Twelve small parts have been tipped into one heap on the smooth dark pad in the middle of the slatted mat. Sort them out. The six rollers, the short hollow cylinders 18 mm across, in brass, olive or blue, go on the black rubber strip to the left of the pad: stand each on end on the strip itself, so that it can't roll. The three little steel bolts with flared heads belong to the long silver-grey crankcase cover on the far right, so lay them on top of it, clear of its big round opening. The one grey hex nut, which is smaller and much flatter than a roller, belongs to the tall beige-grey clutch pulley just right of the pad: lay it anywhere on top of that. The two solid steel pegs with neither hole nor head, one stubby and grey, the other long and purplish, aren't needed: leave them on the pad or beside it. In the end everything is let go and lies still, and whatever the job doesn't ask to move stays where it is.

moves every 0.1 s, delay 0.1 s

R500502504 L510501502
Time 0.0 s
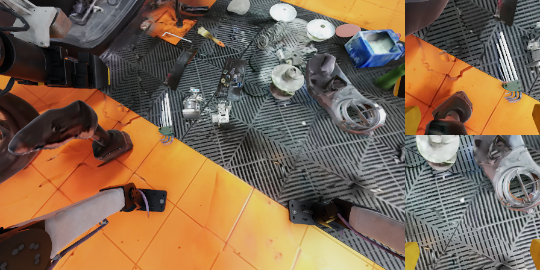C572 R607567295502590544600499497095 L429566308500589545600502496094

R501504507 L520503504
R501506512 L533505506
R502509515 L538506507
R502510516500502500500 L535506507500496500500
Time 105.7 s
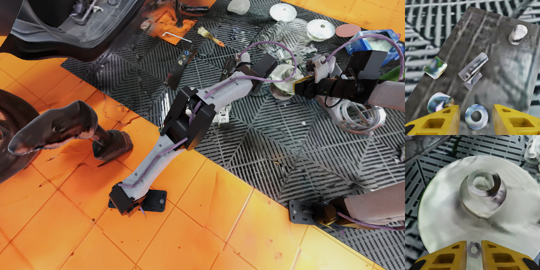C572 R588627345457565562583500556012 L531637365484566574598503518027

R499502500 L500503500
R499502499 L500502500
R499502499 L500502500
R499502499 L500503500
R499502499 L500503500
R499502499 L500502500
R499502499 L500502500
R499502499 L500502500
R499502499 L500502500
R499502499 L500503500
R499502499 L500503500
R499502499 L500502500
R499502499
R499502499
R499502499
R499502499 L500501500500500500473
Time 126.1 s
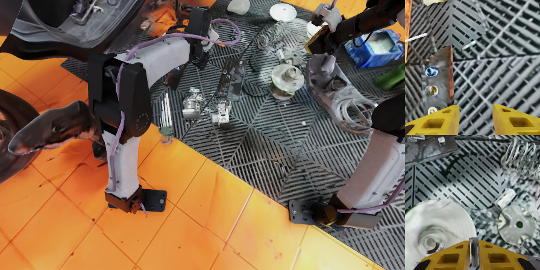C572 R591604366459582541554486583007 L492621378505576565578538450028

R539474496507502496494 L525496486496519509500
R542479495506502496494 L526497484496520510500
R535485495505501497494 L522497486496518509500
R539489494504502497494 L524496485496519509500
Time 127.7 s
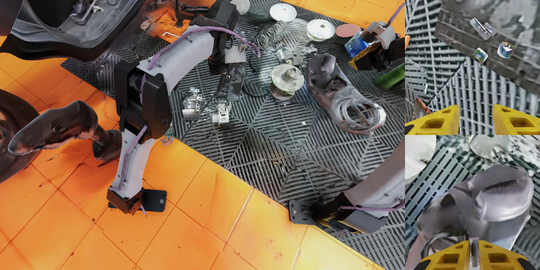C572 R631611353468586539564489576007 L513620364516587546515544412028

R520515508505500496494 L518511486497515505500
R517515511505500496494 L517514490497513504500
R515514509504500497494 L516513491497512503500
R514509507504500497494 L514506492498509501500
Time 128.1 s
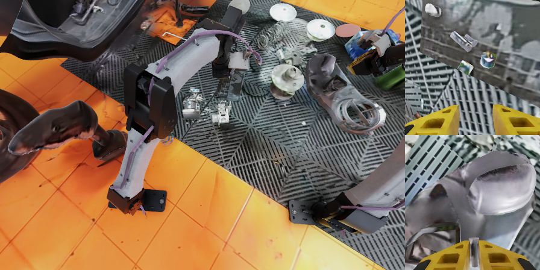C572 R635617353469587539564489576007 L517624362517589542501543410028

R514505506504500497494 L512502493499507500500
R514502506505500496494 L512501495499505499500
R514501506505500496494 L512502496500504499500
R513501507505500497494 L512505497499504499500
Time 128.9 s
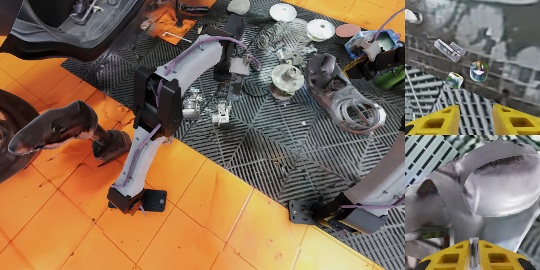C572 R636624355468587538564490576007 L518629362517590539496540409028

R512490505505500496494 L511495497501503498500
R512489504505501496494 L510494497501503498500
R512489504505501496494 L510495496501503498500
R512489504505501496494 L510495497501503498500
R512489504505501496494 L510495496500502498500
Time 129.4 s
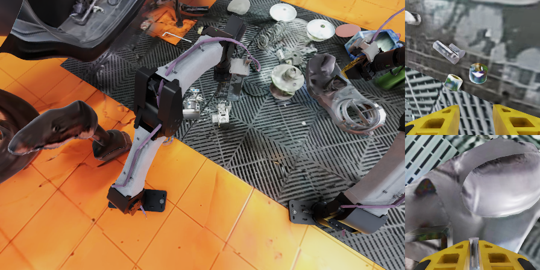C572 R636624355468587538564490576007 L519630362517590540496541409028

R512489504505501496494 L510495496500503498500
R511490503505500497494 L509495496500503498500
R508490502504500497494 L509496495
R504491502503500498494 L508496495
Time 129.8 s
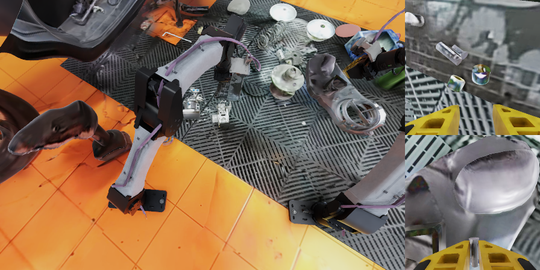C572 R638624356470586540564487575007 L519629363518590540496541409028

R501492501 L509496494
R499492501 L508496495
R499492501 L508496495
R499492500 L508496495
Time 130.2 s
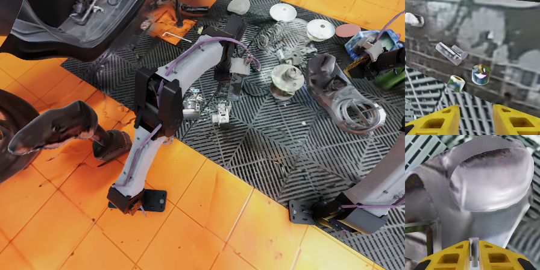C572 R639624356471586541564486575007 L519629363518590540496541409028

R499492500 L508496495
R499492500 L508496495
R499492500 L508497495
R499492500 L507496495
R499492500 L507496495
R499492500 L507496496
R499492500 L506496496
R499492500 L507496496
R499492500 L506496496
R499492500 L506496496
R501502502 L510505499500501498500
R502512504 L513512501499501497500
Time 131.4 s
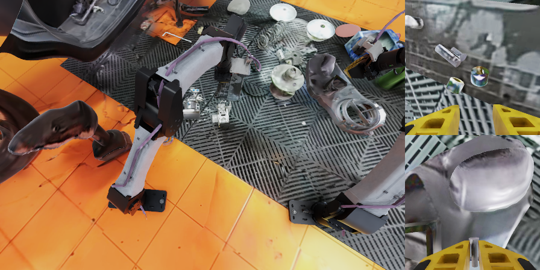C572 R639624356471586542564486575007 L519630363518590540495541409028

R502513504 L514512502499501497500
R503517504 L514511501499501496500
R503520504 L512505500499500496500
R503524504 L513500500500500495500
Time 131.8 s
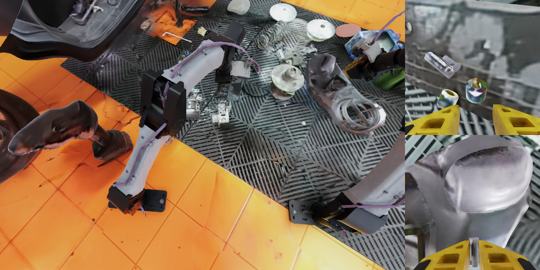C572 R640626358472586543564483575007 L521635364519591538495540408028

R502526502 L512499501500500495500
R502526501 L511501500500500496500
R502524499 L510503500
R501522499 L510504500
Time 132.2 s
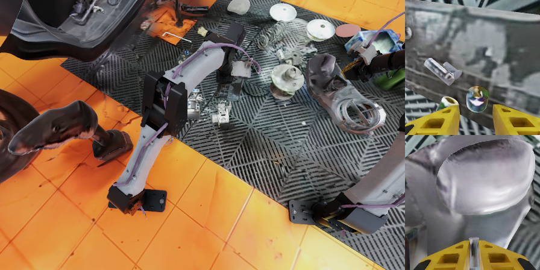C572 R640629359472585544564483575007 L522636364521590538496539408028

R502521499 L509503501
R502521500 L509502501
R502520500 L509500500
R501519500 L508501499
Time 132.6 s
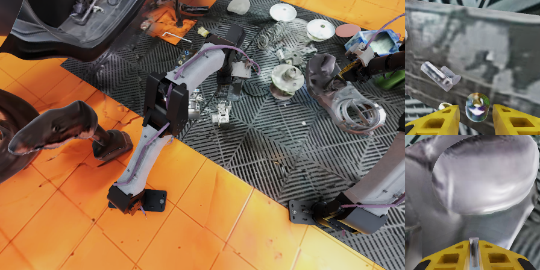C572 R641632359472585544564482575007 L523637365521590538496540408028

R500516499 L508501499
R501513499 L508501499
R501511500 L508501499
R500511499 L507501498
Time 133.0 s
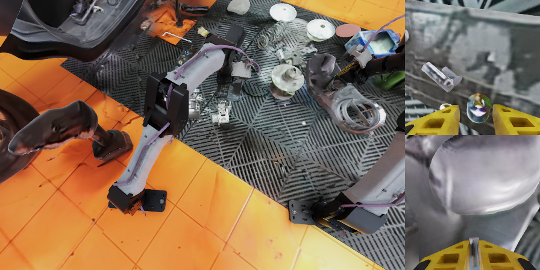C572 R641633359472586544564483575007 L523637365521590538496540408028

R500511499 L507501498
R500511499 L507501497
R500511499 L507501498
R500511499 L507501497
R500511499 L507501498
R500511499 L507501498
R500511499 L507501498
R500510499 L507501497
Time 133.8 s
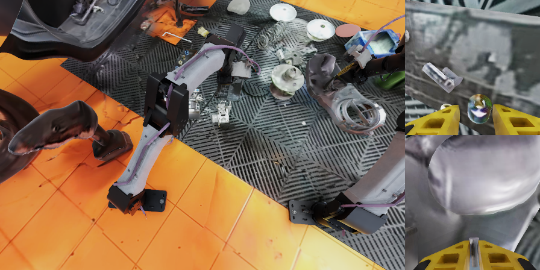C572 R641634359472586543564483575007 L523637365521590538496540408028

R500506500 L507501497
R500504500 L507501497
R500504500 L507501497
R500504500 L507501497
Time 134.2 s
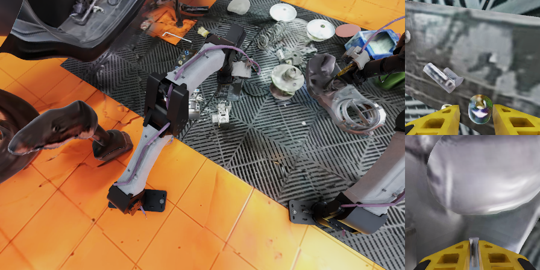C572 R641635359471586543564484575007 L523637365522590539496540409028

R500503500 L506501497
R500503500 L506501497
R500503500 L506501497
R500503500 L507501497
R500503500 L506501497
R500503500 L506501497
R501503499 L507501497
R500503500 L506501497
R500503500 L506501497
R500503500 L507500497
R500503499 L506499497
R500503500 L506498497499500499473
R500503500 L506499497499500499473
R500503499 L506499496499500499484
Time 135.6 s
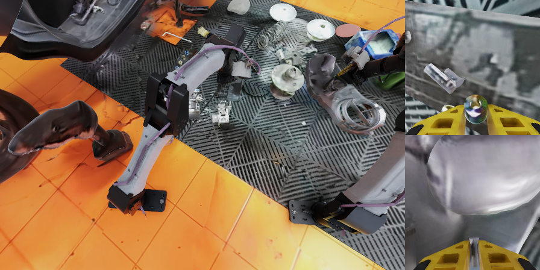C572 R641635359471586543564484575007 L523637366522590539496540409017

R500503499 L505499495499500499484
R500503499 L505499495499500499484
R500503499 L505499495
R500503499 L505499495
R500503499 L505499495
R500503499 L505499495
R500503499 L504499495
R500503499 L503499496
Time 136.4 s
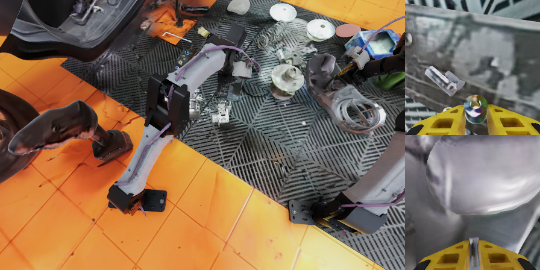C572 R641635359472586543564484575007 L524637366522590539497540409017

R500503499 L503499496
R500503499 L503499496
R500503499 L503499496
R500503499 L503499496
R500503499 L502499496
R500503499 L502499497
R500503499 L502499497
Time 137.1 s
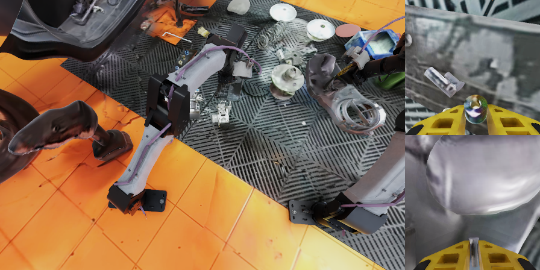C572 R641635359471586543564484575007 L524638365522590539497540409017

R500503499 L502499497
R500503499 L502499497
R500503499 L502499497
R500503499 L502499497
R500503499 L502499497
R500503499 L502499497
R500503499 L502499497
R500503499 L502499497
R500502499 L502499497
R500502499 L502499497
R500502499 L502499497
R500502499 L502499497
R500502499499500500514 L502492498500501499490
R500502499499500500511 L503484499501501498490
R500502499499500500509 L503469501504500496490
R497503497 L504455502506500495490
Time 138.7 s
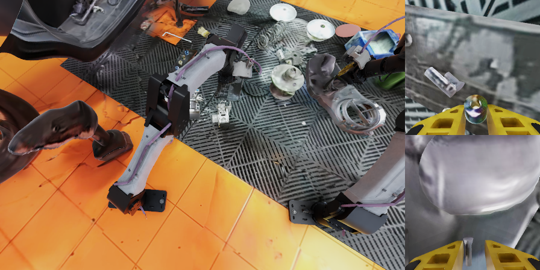C572 R642635360472585545564482575018 L524637365522590538497540408017

R498493498500500500500 L497445510508496492490
R498484499501500499500 L490437522511491488490
R498469500504500498500 L482447527510488487490
R497455502506500497500 L477459531509485487490
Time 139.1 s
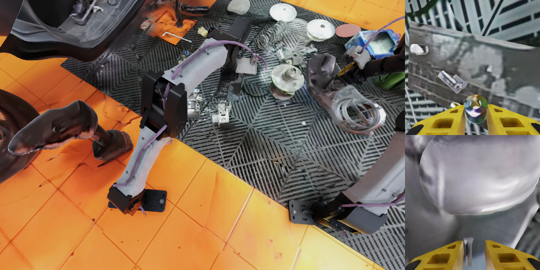C572 R642635360472585545564482575018 L527629363527588540500541409017

R497447503507500496500 L476471532508486489490
R490435507508499497500 L475477530508486490490
R482423512510499497500 L477476527508486489490
R485425512511500497500 L484472524509489491490
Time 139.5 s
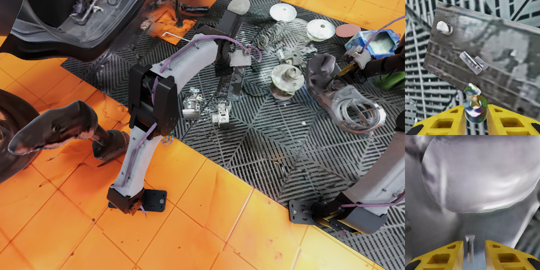C572 R642634359473586544564482575018 L521627367529585543514541410017

R480424514511500498500 L485466527510490490490
R470427515510499500519 L483464528511489489490
R475435513509500500519 L483468524510490491490
R468437514509499501510 L479469524509489491490
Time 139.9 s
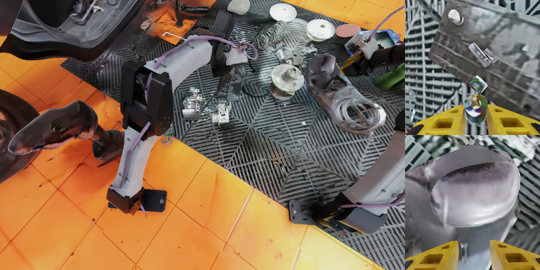C572 R638624363473584547563478574031 L518626368530583546523541412017

R464440513508500503500 L479469526510489490490
R458436515509500504500 L476470525509487489490
R452436517509499504500 L473469526510486488490
R451439515509499505500 L473468526510486488490
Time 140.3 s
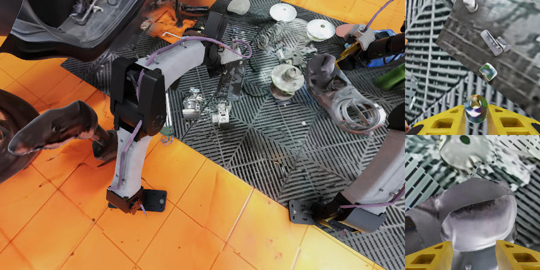C572 R630619367471583548563479574036 L513626370531581549533539414017

R449441514509499506500 L473467525511486488490
R449448511508499507500 L473466525511486488490
R450447510509500508500 L474467524511487488490
R448446510510499508500 L473467523511487488490
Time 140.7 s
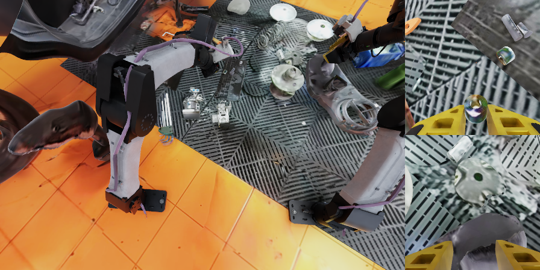C572 R616615371468582548563481575036 L506626371532578553546536419017

R446444509512499508500 L471468522512487488490
R446441509513498508500 L472468520511487488490
R460441508513499507500 L479467521511489490490
R460441509514499507500 L479466521512489490490
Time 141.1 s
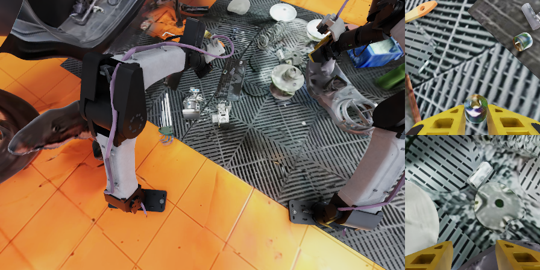C572 R603615373463580547563485576036 L499626371533575557557532424017

R457445506513499508500 L476467519512489489490
R451448504512498509500 L471470516511488489490
R443447504512497510500 L468469517511487489490
R440447504513496510500 L468468517512486488490
